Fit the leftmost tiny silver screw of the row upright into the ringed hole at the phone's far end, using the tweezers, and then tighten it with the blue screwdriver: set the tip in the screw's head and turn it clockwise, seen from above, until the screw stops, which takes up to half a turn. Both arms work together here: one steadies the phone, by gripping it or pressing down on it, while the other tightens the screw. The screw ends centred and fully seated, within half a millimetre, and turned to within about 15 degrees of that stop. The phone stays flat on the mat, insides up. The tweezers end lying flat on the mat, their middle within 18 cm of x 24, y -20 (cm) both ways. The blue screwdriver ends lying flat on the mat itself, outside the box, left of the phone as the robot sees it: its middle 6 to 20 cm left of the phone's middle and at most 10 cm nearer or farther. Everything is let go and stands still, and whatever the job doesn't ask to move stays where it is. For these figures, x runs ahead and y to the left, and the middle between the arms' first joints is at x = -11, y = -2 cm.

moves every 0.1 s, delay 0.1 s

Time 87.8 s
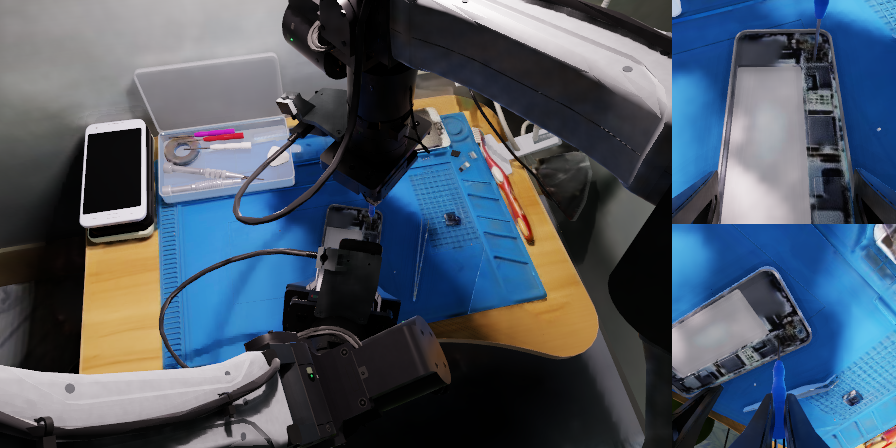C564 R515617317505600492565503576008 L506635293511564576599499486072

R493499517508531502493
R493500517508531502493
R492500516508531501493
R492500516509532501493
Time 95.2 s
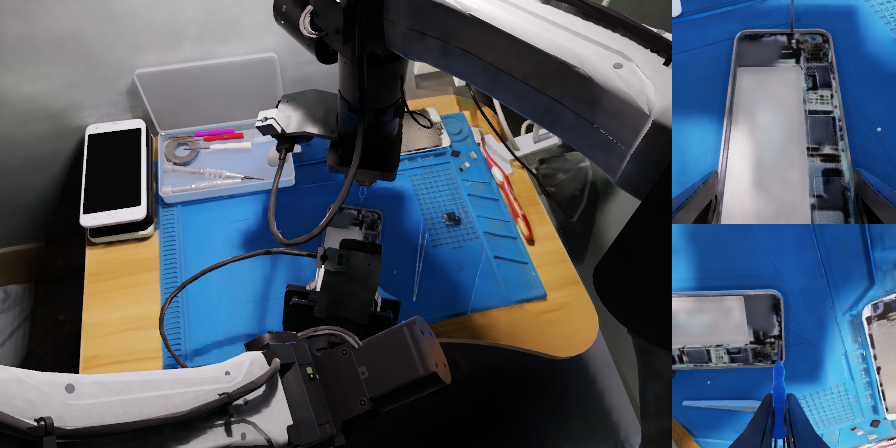C564 R512616323503600498517501598008 L506635293511564576599499486072

R499495499
R499495500
R499495501
R499495501
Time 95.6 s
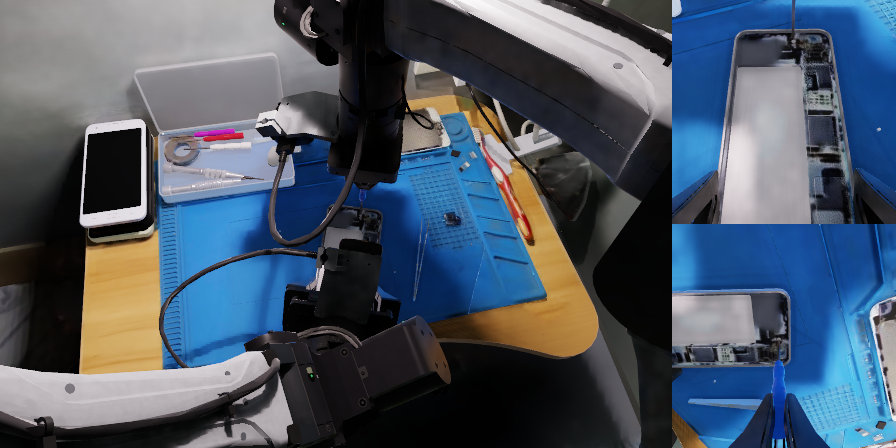C564 R512616322503600497517503598008 L506635293511564576599499486072

R500495501
R500497501
hold
hold
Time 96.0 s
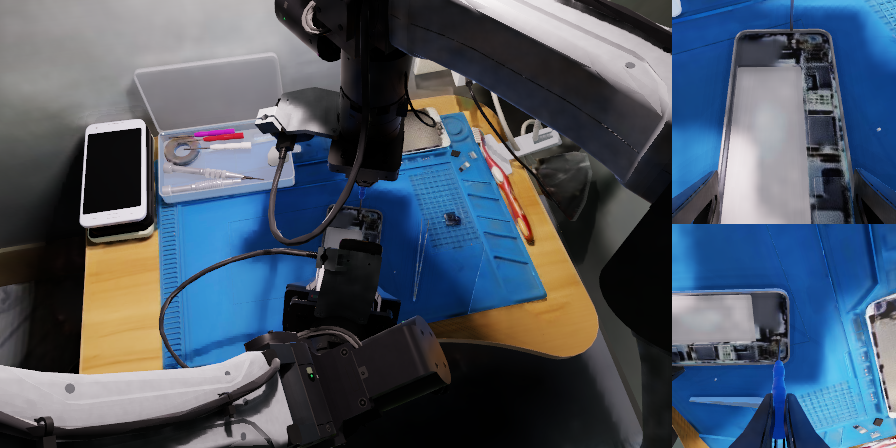C564 R512615322502600498517502598008 L506635293511564576599499486072

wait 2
R500502501
R501504501
R501504501
R500504501
R500504501
R500504501
R500504501
R500504501
R500504500
R501503500
R501502500
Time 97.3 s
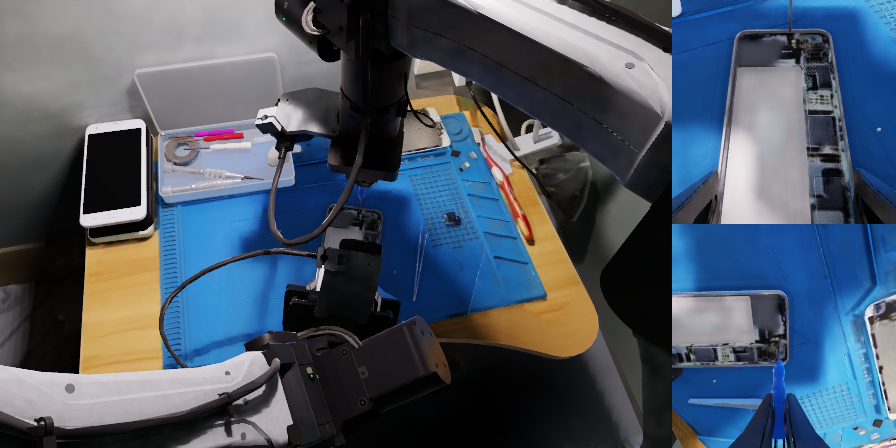C564 R512615322502600498517502598008 L506635293511564576599499486072

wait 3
R502500500
R502500500
hold
hold
